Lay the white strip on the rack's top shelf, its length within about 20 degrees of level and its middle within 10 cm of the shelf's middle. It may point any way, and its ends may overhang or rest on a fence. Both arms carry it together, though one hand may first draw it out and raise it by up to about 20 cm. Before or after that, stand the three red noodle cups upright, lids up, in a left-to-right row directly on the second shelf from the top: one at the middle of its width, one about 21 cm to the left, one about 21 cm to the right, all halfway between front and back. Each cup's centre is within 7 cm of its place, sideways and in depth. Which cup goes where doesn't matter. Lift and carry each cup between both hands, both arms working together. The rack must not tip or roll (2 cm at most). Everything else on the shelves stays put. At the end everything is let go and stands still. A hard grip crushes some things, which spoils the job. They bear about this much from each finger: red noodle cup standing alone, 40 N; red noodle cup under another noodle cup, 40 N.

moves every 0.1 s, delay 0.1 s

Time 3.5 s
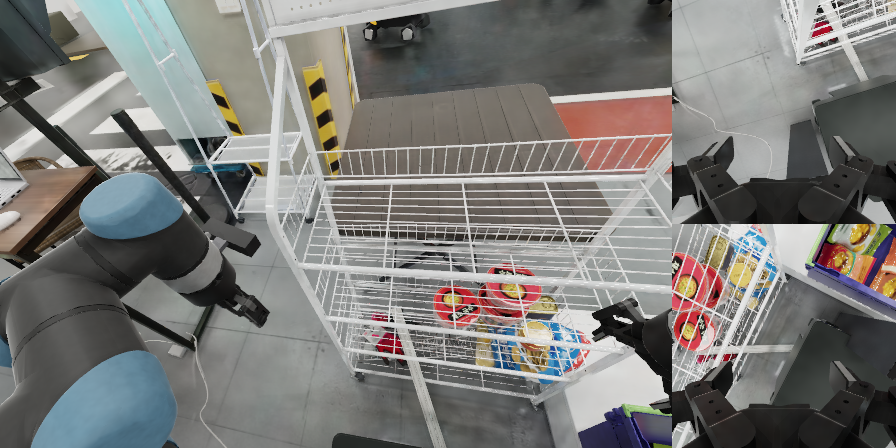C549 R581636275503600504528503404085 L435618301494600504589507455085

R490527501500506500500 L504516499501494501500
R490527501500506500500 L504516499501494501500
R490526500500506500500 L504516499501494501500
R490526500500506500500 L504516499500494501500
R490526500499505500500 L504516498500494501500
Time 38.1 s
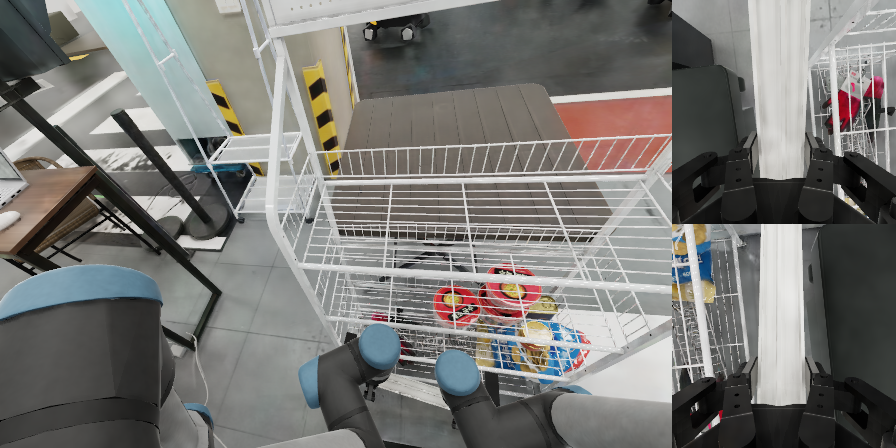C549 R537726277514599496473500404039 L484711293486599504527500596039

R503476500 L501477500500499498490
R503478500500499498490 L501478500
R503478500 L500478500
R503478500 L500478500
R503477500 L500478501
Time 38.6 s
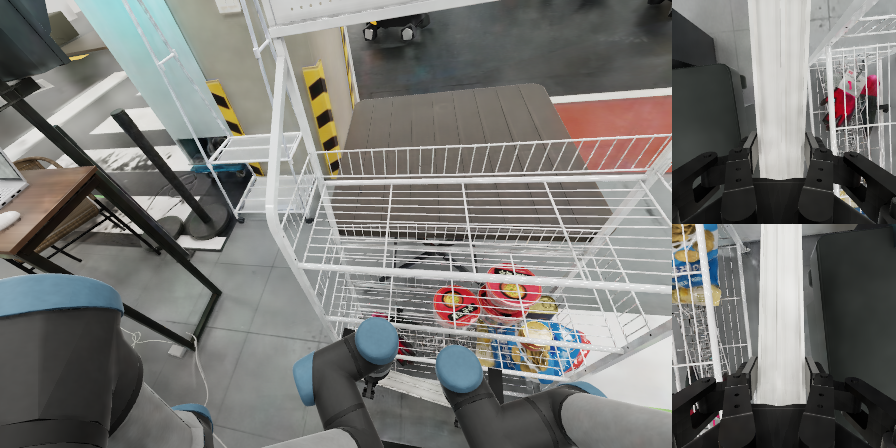C549 R538719277516599496473500404039 L484704293488599503527500596039

R503477500499500498490 L501478501
R503476500 L501478501500499499490
R503476501 L501477501
R503476501 L500477501
R503477501499500498490 L500478501
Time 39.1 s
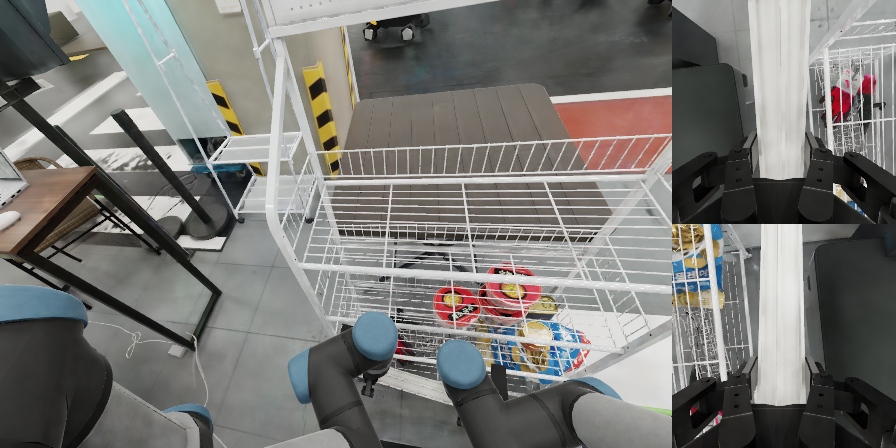C549 R538711277517598495474500404039 L485698293489599503527500596039

R503477501 L500478502500499499490
R503477502 L500478502
R503477502 L500478502
R503476502500499498490 L500477502500499499490
R503476502 L500477502
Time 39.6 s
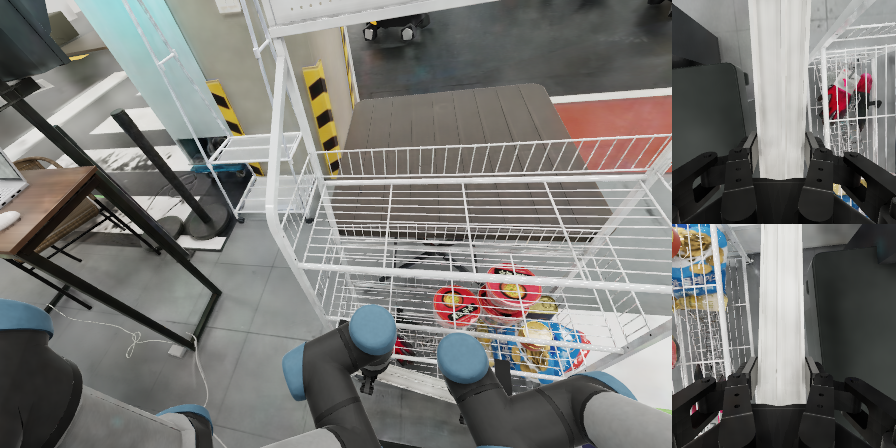C549 R539704277518598495474500404039 L485691293490599503526500596039

R503476502 L500477502500499499490
R503476502 L500477502
R503476502499499498490 L500478502500499499490
R503476502 L500478502
R503476502 L500477502500499499490
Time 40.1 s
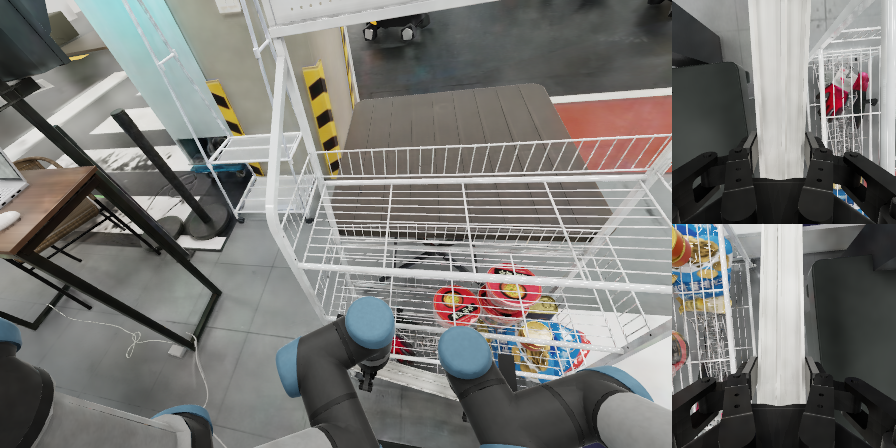C549 R539697278519598495475500403039 L486685293491600502526500597039

R503476502 L500477502
R503476502 L500477502500499499490
R503476502500500498490 L501477502
R504476503 L501477503500499499490
R504475503500500498490 L501477503
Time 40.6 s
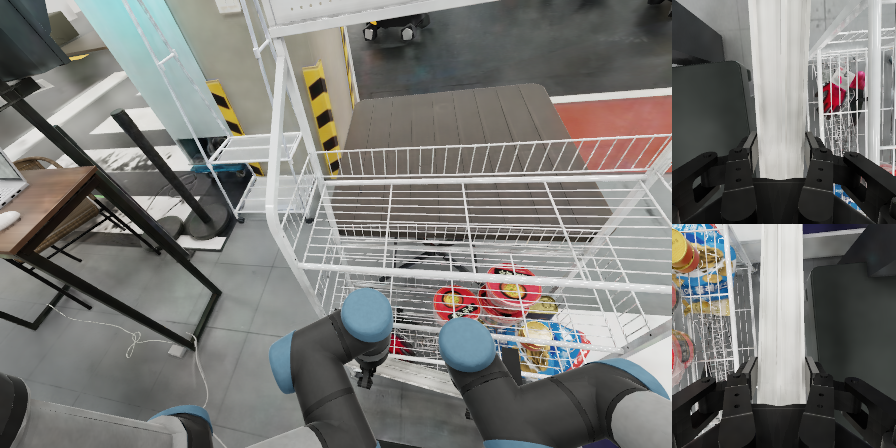C549 R540690278520598495475500403039 L486678293492600502525500597039

R504475503 L500476503500499499490
R503481502 L500481502
R503481503499499498490 L500481502500499499490
R503480503 L500481503
R503479503 L500480503500499499490
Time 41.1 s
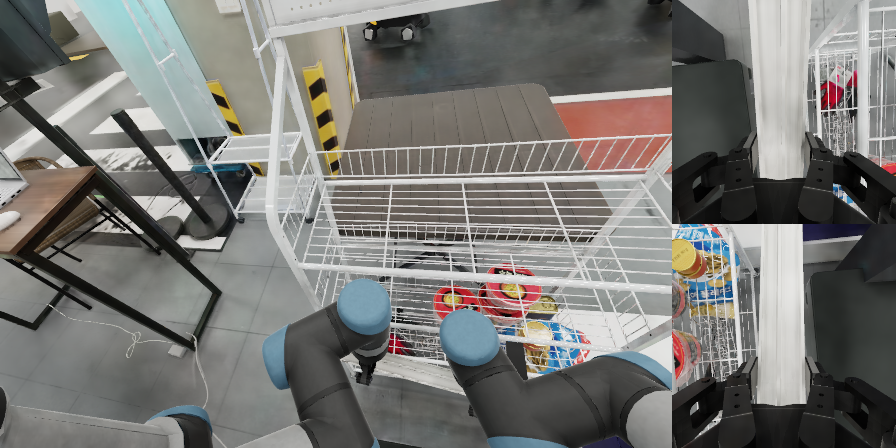C549 R541683279521598494475500403039 L486672293493600502525500597039

R503477503 L500478503
R503476503500499498490 L500478503500499499490
R504476503 L500477503
R504475503 L500477503500499498490
R504475504500500498490 L500477503
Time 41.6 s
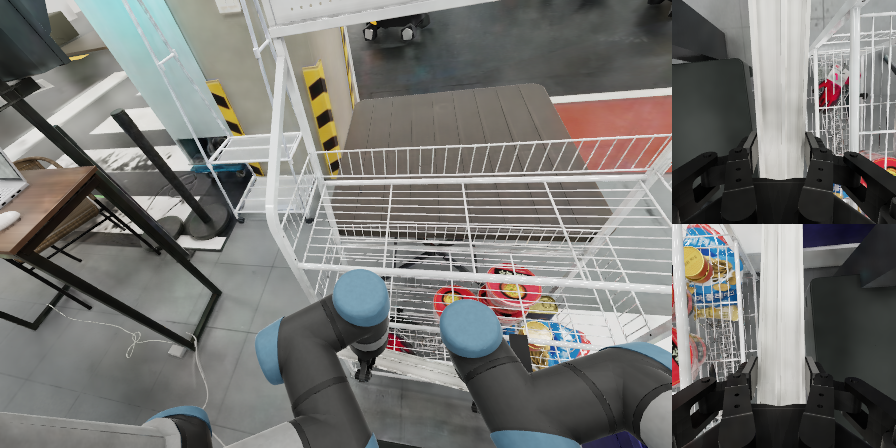C549 R541676279522597494476500403039 L487666293494600501524500597039

R503480503 L500481503
R503480503499500498490 L500481503
R503480504 L500480503500499499490
R504478504499499498490 L500479504
R504477504 L500478504
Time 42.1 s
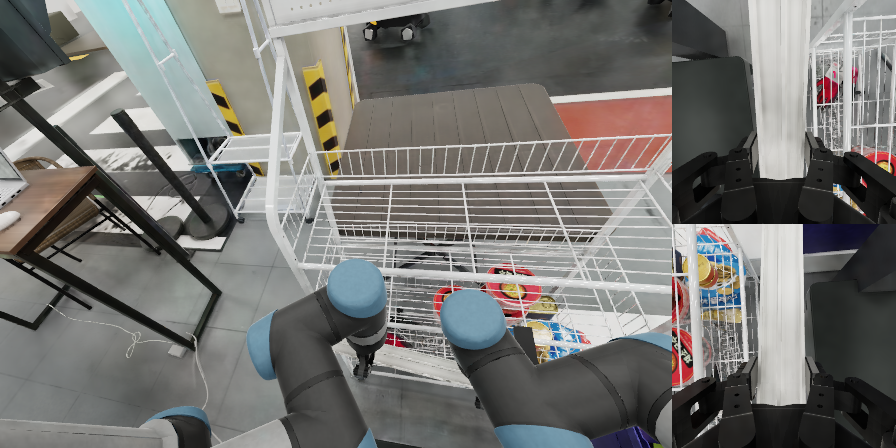C549 R542670280523597494476500403039 L487660294496600501524500597039

R504476504 L500477504500498499490
R504475504500499498490 L500476504
R504475504 L500476504
R504475504500500497490 L500477504500499499490
R504476504 L500477504
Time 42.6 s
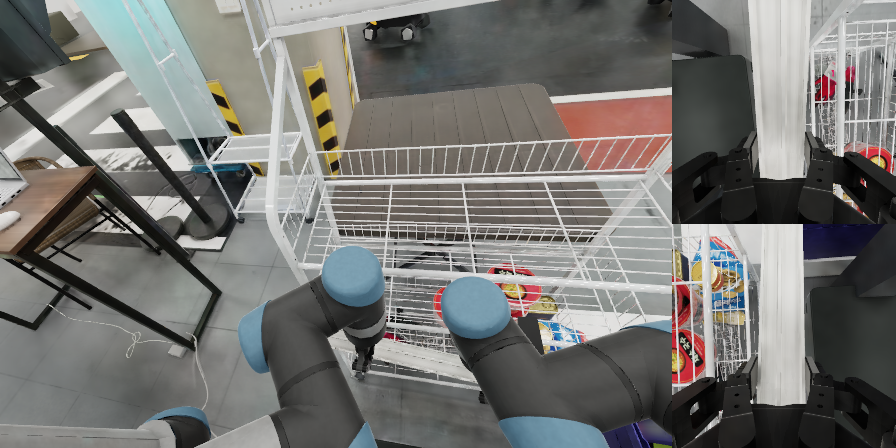C549 R542663281524597494477500403039 L488654294497600500523500597039

R504476505 L500477505500499499490
R504475505500500498490 L500477505
R504475505500499498490 L500477505500498499490
R504475505 L500477505
R504475506499499498490 L500477505500498498490
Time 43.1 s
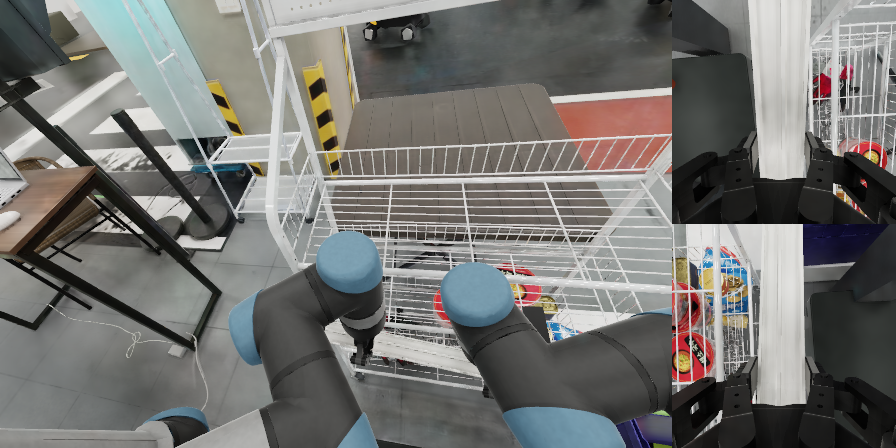C549 R543655282526596494478500403039 L488647295498600500523500597039

R504475506 L500477505
R504475505 L500477505
R504475506500500498490 L500477506
R504475506 L501477507500499499490
R504475507500500497490 L501477507
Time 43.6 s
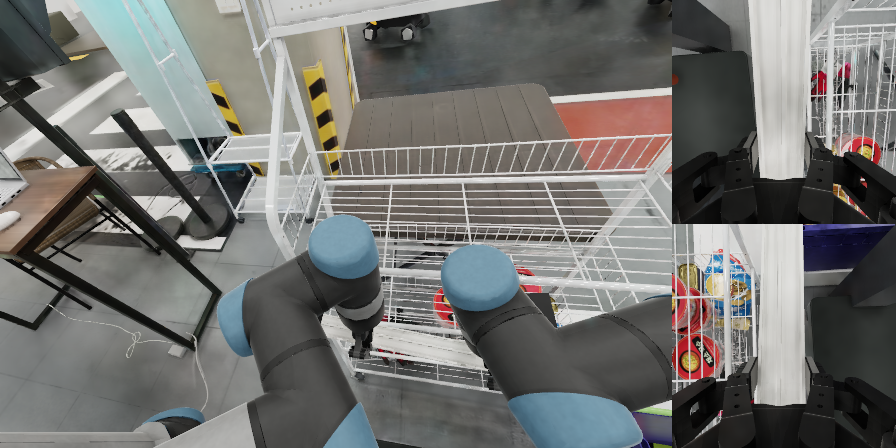C549 R544648283527596494479500402039 L489641296500600500522500598039

R505475507 L501478508500499498490
R505475507 L501478508
R504475507 L501478508
R504477507500500498490 L500479508
R504477508 L500479508500499499490
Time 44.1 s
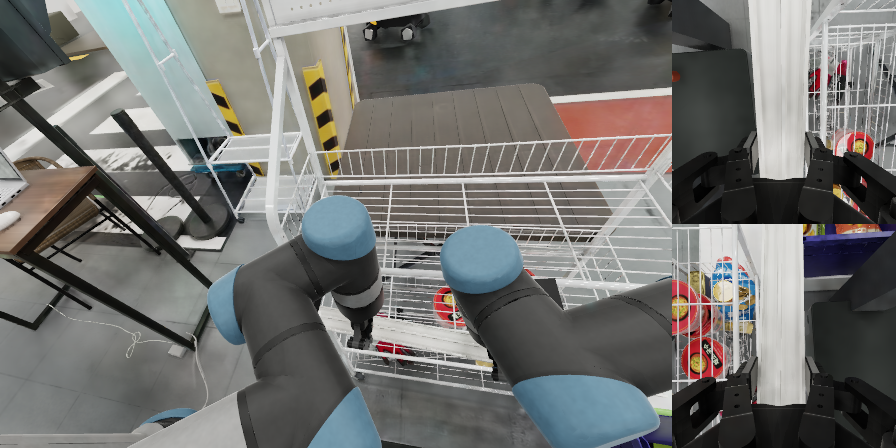C549 R545641285529596494479500402039 L490635297501600499522501598039

R504477509499500498490 L501479509
R505477509 L501479510500499498490
R505477510499500497490 L501479511
R505477510 L502480512
R505479509 L501482511500500499490
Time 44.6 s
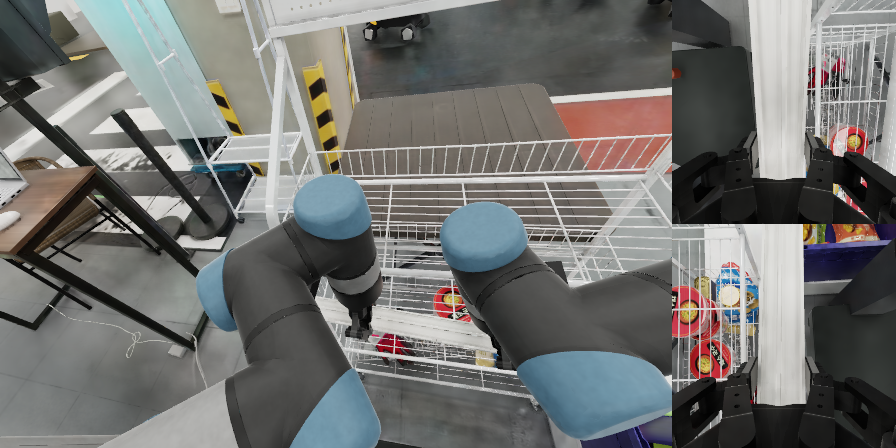C549 R545634287530595493479500402039 L490628299503600499522500598039

R505480510499501497490 L502482513
R505480511 L502483514500500499490
R506480512499501497490 L502483515500500498490
R506479512499501497490 L502483516
R506481512499501497490 L502484515
